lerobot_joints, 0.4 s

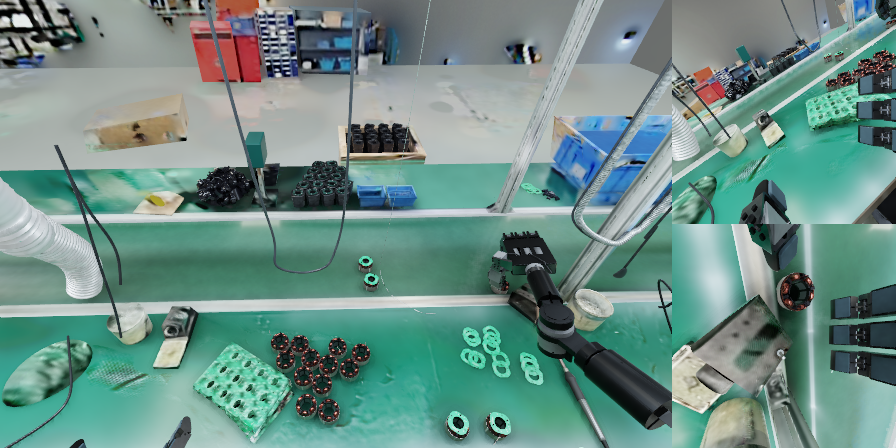R joints 118 -46 -122 -53 126 -29 -89, 667 -516 53, -18 -14 -97, -63 77 1, 72, tips -113 -55 137, -128 -136 137, -105 -157 137, -79 -175 129. L joints -9 -65 -157 134 -116 -81 -16, 218 409 141, 89 29 -35, 30 -95 -3, 114, tips -111 41 144, -161 175 130, -136 197 130, -109 215 122. Torso joints 30. Base. Camera 41 2 819, 75 0 -66, 0 -100 0
{"right_j1.pos": 118.2, "right_j2.pos": -46.1, "right_j3.pos": -122.4, "right_j4.pos": -53.0, "right_j5.pos": 125.7, "right_j6.pos": -28.5, "right_j7.pos": -89.2, "right_grip.pos": 64, "right_thumb_x.pos": -113.0, "right_thumb_y.pos": -55.1, "right_thumb_z.pos": 137.4, "right_index_x.pos": -128.5, "right_index_y.pos": -135.7, "right_index_z.pos": 136.8, "right_middle_x.pos": -104.9, "right_middle_y.pos": -157.1, "right_middle_z.pos": 137.1, "right_ring_x.pos": -79.4, "right_ring_y.pos": -174.6, "right_ring_z.pos": 129.4, "left_j1.pos": -9.1, "left_j2.pos": -65.1, "left_j3.pos": -157.5, "left_j4.pos": 133.9, "left_j5.pos": -115.7, "left_j6.pos": -81.3, "left_j7.pos": -16.0, "left_grip.pos": 100, "left_thumb_x.pos": -111.4, "left_thumb_y.pos": 41.4, "left_thumb_z.pos": 144.2, "left_index_x.pos": -161.1, "left_index_y.pos": 174.5, "left_index_z.pos": 129.8, "left_middle_x.pos": -136.1, "left_middle_y.pos": 197.0, "left_middle_z.pos": 129.6, "left_ring_x.pos": -108.7, "left_ring_y.pos": 214.8, "left_ring_z.pos": 121.6, "t1.pos": 30.1, "forward.pos": 0.0, "left.pos": 0.0, "turn_left.pos": 0.0}

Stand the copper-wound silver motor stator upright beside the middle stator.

{"right_j1.pos": 118.6, "right_j2.pos": -45.9, "right_j3.pos": -123.1, "right_j4.pos": -51.7, "right_j5.pos": 124.2, "right_j6.pos": -28.0, "right_j7.pos": -86.8, "right_grip.pos": 63, "right_thumb_x.pos": -112.9, "right_thumb_y.pos": -55.1, "right_thumb_z.pos": 137.4, "right_index_x.pos": -128.1, "right_index_y.pos": -135.3, "right_index_z.pos": 136.8, "right_middle_x.pos": -104.6, "right_middle_y.pos": -156.8, "right_middle_z.pos": 137.1, "right_ring_x.pos": -78.9, "right_ring_y.pos": -174.0, "right_ring_z.pos": 129.4, "left_j1.pos": -9.1, "left_j2.pos": -65.1, "left_j3.pos": -157.5, "left_j4.pos": 133.9, "left_j5.pos": -115.7, "left_j6.pos": -81.3, "left_j7.pos": -16.0, "left_grip.pos": 100, "left_thumb_x.pos": -111.6, "left_thumb_y.pos": 41.4, "left_thumb_z.pos": 144.1, "left_index_x.pos": -160.6, "left_index_y.pos": 174.0, "left_index_z.pos": 130.1, "left_middle_x.pos": -135.5, "left_middle_y.pos": 196.3, "left_middle_z.pos": 130.0, "left_ring_x.pos": -108.7, "left_ring_y.pos": 214.7, "left_ring_z.pos": 121.6, "t1.pos": 30.1, "forward.pos": 0.0, "left.pos": 0.0, "turn_left.pos": 0.0}
